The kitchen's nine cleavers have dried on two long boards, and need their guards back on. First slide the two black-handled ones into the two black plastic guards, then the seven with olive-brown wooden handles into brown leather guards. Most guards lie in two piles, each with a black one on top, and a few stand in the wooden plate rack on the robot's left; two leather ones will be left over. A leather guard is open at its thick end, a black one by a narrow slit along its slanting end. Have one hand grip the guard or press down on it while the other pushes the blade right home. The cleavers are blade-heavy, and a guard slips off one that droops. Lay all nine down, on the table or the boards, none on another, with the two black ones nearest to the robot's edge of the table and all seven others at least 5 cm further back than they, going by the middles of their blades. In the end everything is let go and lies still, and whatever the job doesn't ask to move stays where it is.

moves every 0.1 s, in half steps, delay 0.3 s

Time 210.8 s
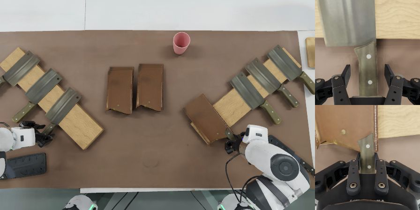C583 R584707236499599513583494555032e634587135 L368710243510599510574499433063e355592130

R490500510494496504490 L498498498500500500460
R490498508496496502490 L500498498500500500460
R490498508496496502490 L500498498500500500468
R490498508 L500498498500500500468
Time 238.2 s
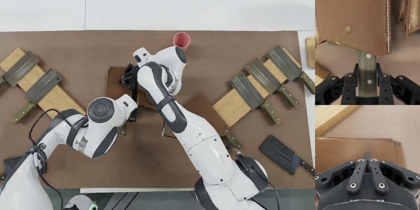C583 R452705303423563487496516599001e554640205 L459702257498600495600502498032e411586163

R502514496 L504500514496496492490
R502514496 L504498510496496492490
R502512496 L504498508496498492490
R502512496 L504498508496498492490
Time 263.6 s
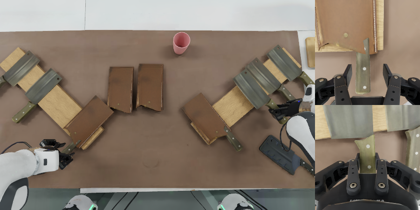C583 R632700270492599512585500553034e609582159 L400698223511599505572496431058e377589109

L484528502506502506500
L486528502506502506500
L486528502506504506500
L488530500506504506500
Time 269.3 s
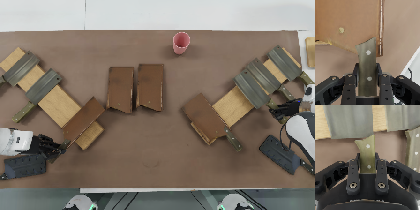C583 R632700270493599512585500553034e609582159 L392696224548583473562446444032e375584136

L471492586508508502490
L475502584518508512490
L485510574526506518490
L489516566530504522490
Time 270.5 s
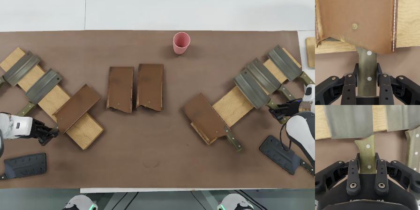C583 R632700270493599512585500553034e609582159 L380704241524596488570474433032e379583144

L510502508518504514490
L510502508516504514490
L510504506518502514490
L510506504518502514490
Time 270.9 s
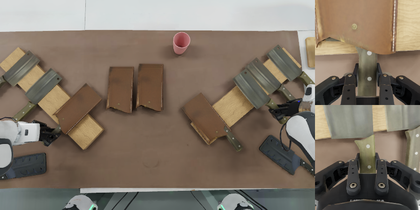C583 R632700270493599512585500553034e609582159 L380707241515599498572488431032e377583137

L508504504514502512490
L508502502510502506490
L508498502504504502490
L508498502502504502531
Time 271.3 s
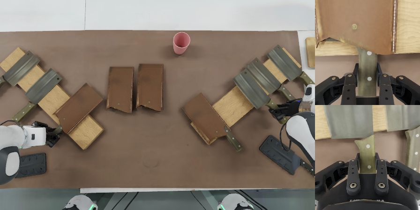C583 R632700270493599512585500553034e609582159 L381708241509599505572497431032e377583135

L508498502502504502531
L508498502502504502531
L506498502500502502523
L502496504500502502511
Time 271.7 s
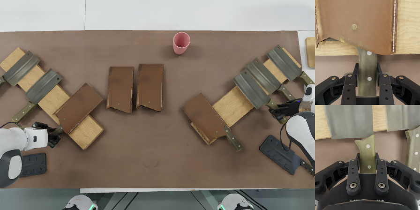C583 R632700270493599512585500553034e609582159 L381708241508599507572499430046e377583134

L500494504
L500494504
L500494504
L500494504
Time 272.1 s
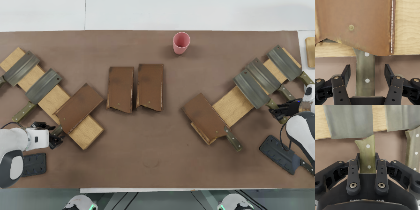C583 R632700270493599512585500553034e609582159 L382708241508599507571499430063e377583134

L500494504
L500494504
L498496504
L498496502
L498498502
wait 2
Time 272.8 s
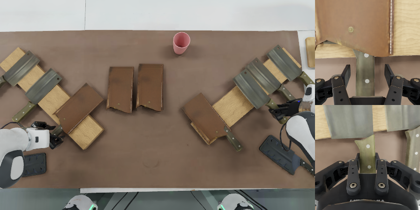C583 R632700270493599512585500553034e609582159 L382708241507599507571500430063e377583133

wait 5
L494500502500500498490
L488500502500500498490
L490500500500500498490
L492502500
L496502500498502498460
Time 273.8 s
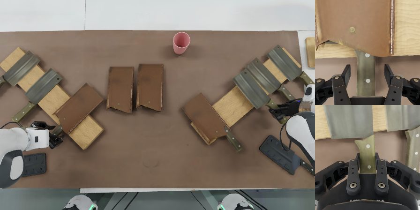C583 R632700270493599512585500553034e609582159 L381707242507599508572500430053e377583133

L498502500498502498460
L498502500498502498460
L498504500498502498464
L498504500500502498468
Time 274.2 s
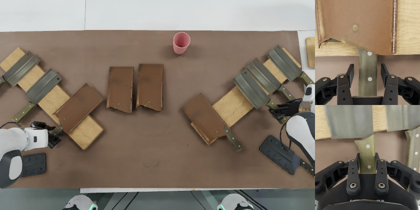C583 R632700270493599512585500553034e609582159 L381707242507599508572500430036e378583133

L498504500500502498468
L498504500500502498468
hold
hold
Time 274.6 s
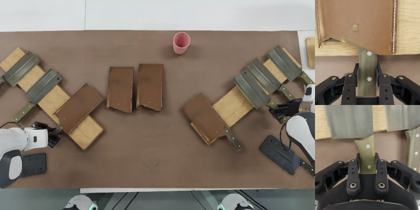C583 R632700270493599512585500553034e609582159 L380707242507599507572500430032e377583133

hold
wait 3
L504502502
L506502506
L510502508
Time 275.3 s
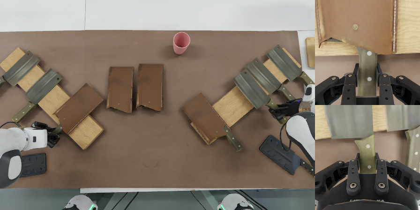C583 R632700270493599512585500553034e609582159 L380707242507599508571500430032e377583133

L512502510
L514502514
L516502516
L518502518
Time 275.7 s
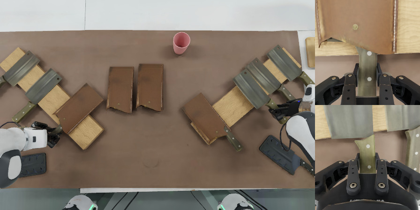C583 R632700270493599512585500553034e609582159 L380708242508599507571500430032e377583133

L520502522
L522502524
L524502526
L522504524
L520504520
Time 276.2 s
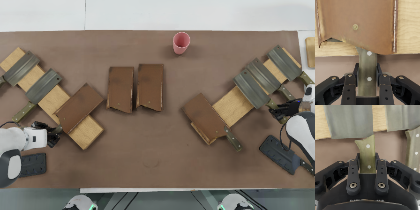C583 R632700270493599512585500553034e609582159 L380707242508599508571499430032e377583134

L518504518
L518504518
L518502518500500502531
L518502518500500502531
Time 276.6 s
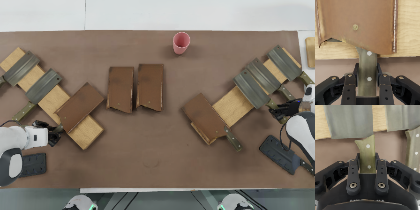C583 R632700270493599512585500553034e609582159 L381707243508599507571499430032e377583135

L518502516500500502531
L516504516500498502524
L510504514500498502512
L508504514
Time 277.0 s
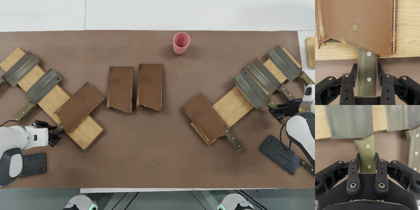C583 R632700270493599512585500553034e609582159 L382707243508599507570499429057e377583135

L508504514
L508504514
L508504514
L508504512
L506502508
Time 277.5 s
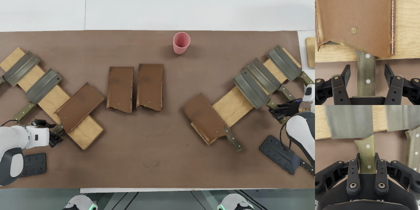C583 R632700270493599512585500553034e609582159 L382707244508599508570500429063e378583136

L504502504
hold
hold
hold
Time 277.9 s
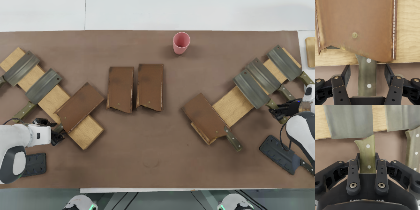C583 R632700270493599512585500553034e609582159 L383708245507599507570500429063e379583137

L500496498
L500496498
L500496498
L500496498
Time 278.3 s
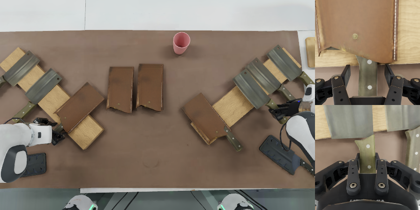C583 R632700270493599512585500553034e609582159 L383708245507600507571500429063e379582138

L500496498
L502496498
L502496498
L502496498
L502496498
L502496496
L496496492500500498489
L492494490500502498489
L490494488500502498490
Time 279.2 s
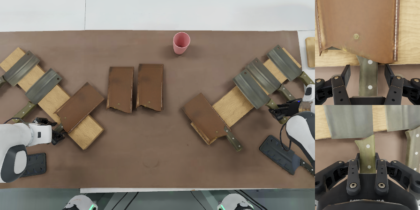C583 R632700270493599512585500553034e609582159 L383708245507600507571500430063e379582138

L488492482
L486492478
L486492478
L488492478498506498500
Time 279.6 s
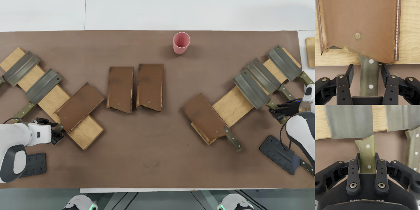C583 R632700270493599512585500553034e609582159 L382708246507599508572500430052e379582138

L492494480498506498500
L494496482498508500500
L494496482498508500500
L494498484500508500500
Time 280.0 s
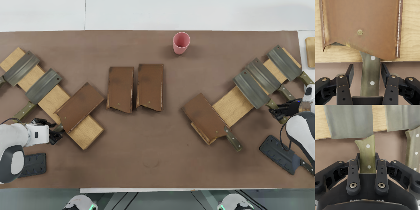C583 R632700270493599512585500553034e609582159 L381707245507599507572500431052e379583137

L492496484500506500500
L492496484500506500500
L492496484500506500500
L492496484500506500500
L492498484500506500500
L494498486500506500500
L496500488
L496500488
L496502490
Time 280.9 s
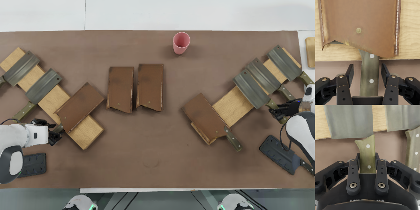C583 R632700270493599512585500553034e609582159 L381707244508599507572499430052e378583136

L496502490
L496504490
L496504490
L496504490
L496502490
L496502490
L496502492
L494502494
L494502494
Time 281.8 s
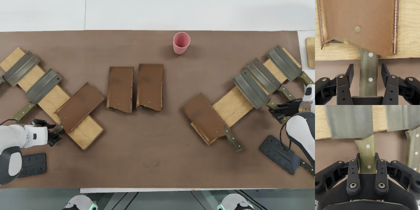C583 R632700270493599512585500553034e609582159 L381707244508599507571499430052e378583135

L494500494
L496500494
L496500494
L496500494
L496502494
L496502494
L496502494
L498500496
L498500496
hold
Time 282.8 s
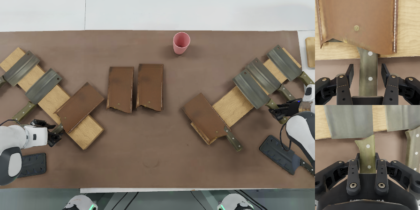C583 R632700270493599512585500553034e609582159 L381707243508599507571499429052e378583135

hold
hold
L498500498500500500460
L498500498500500500460
L500500500500500500460
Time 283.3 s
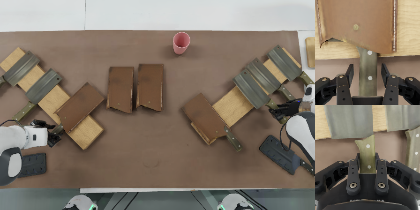C583 R632700270493599512585500553034e609582159 L381707243508599507570499429052e377583135

L500500500500500500464
L500500500500500500468
L500500500500500500468
L500500500500500500468
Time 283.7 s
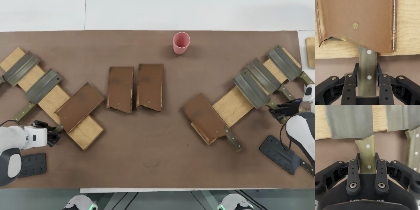C583 R632700270493599512585500553034e609582159 L381707243508599507570499429032e377583134

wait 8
L500492502492500492490
L500484502484500484490
L500476504476498472490
L502468510470498464490
L502466524470498462490
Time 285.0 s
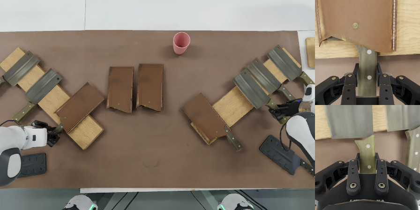C583 R632700270493599512585500553034e609582159 L380706242509599505570497429032e377583135

L500464538470498466490
L499466548470498468490
L499466554470498470490
L497470558472498472490
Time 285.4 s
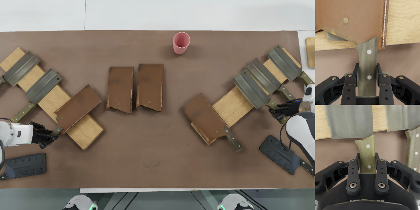C583 R632700270493599512585500553034e609582159 L379702238530595488567471432032e376583140

L493474562472500474490
L491478564472500476490
L489484564472502476490
L489492564474502474490
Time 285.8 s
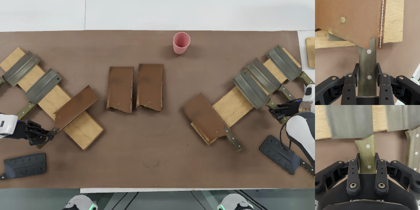C583 R632700270493599512585500553034e609582159 L379696238548584474560447440032e385584157

L491496562476502472490
L493500560476500470490
L495502558478500470490
L497498556484500468490
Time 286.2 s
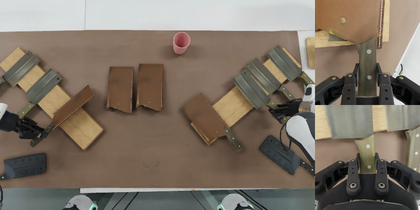C583 R632700270493599512585500553034e609582159 L376690241560569461551429451032e395592180

L499494556490502464490
L505484552508502462490
L509474546522504462490
L510472540534502462490
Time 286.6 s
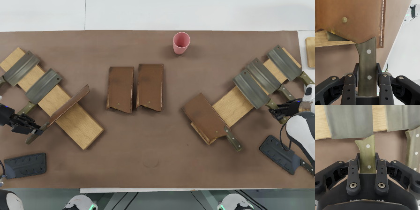C583 R632700270493599512585500553034e609582159 L374688243568557455542418460032e394600192

L514468536540502460490
L512472534541500457490
L510474534543500457490
L508478534545498455490
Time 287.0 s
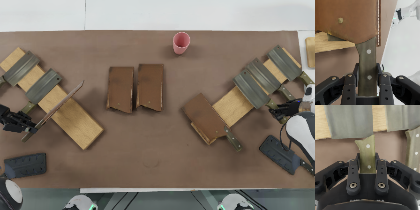C583 R632700270493599512585500553034e609582159 L371683245576550459528417451032e389603195

L506480534545498455490
L504482532545498455490
L504484532543498457490
L506488532540498462490
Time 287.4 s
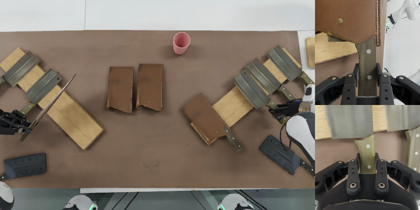C583 R632700270493599512585500553034e609582159 L369679246584543467514424436032e384603194

L508492534534498466490
L512498534524500474490
L516504534516500482490
L518508536512500486490
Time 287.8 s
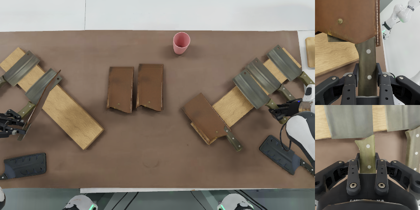C583 R632700270493599512585500553034e609582159 L366676245591534474502436423032e379603193

L518510536510500488490
L516510536510500488490
L516510534508498490490
L514510534508498490490
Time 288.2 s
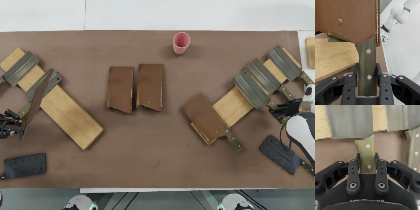C583 R632700270493599512585500553034e609582159 L366675245591532475500438421032e378603193

L514510534508498490490
L514510534508498490490
L514510534508498490490
L514510534508498490490
L512512530506500490490
L506510522504500494490
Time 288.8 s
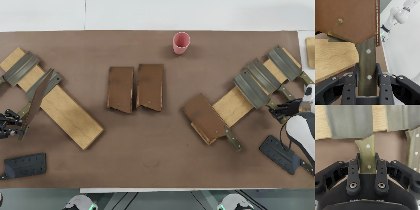C583 R632700270493599512585500553034e609582159 L367675247592532476500439420032e378604194

L502506512
L500500508
L500494506
L500494504
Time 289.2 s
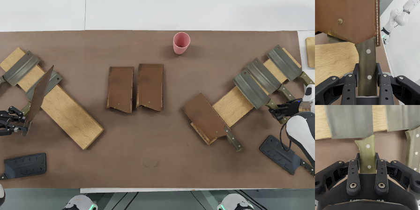C583 R632700270493599512585500553034e609582159 L368677249592530476498440420032e378605195

L500494504
L500496504
L500496504
L502498504
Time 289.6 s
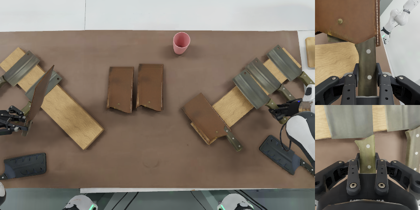C583 R632700270493599512585500553034e609582159 L368677249592530476498441419032e378606196

hold
hold
hold
hold
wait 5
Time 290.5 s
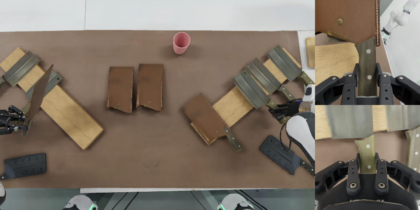C583 R632700270493599512585500553034e609582159 L368676250593529477499440420032e378606196

L492500496490500506490
L486500492482502514490
L478500486470502526490
L470502480462504534490
L466504472456506541490
L466506470457508543490
L466510472455508545490
L466516472455508545490
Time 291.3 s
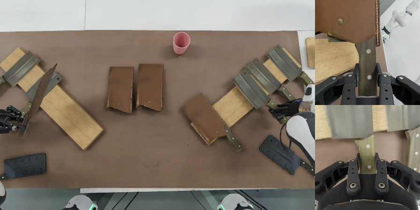C583 R632700270493599512585500553034e609582159 L366676249590535473505430428032e378606196

L468528476455502545490
L470540478455498545490
L478556486462494538490
L484568490470490534490
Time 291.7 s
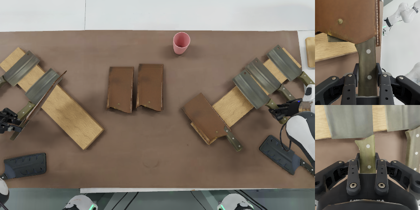C583 R632700270493599512585500553034e609582159 L362676247583543464517419444032e380607197

L496564486488492538490
L508558478507494542490
L522542470521498546490
L534526460529500544490
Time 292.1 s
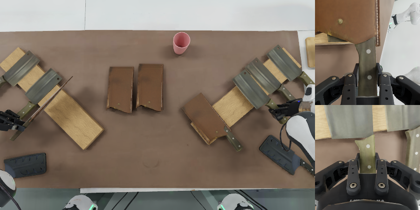C583 R632700270493599512585500553034e609582159 L360686248577551462534417457032e385606198

L539516454533502542490
L539518450534500540490
L539522452534500538490
L541526453536500536490
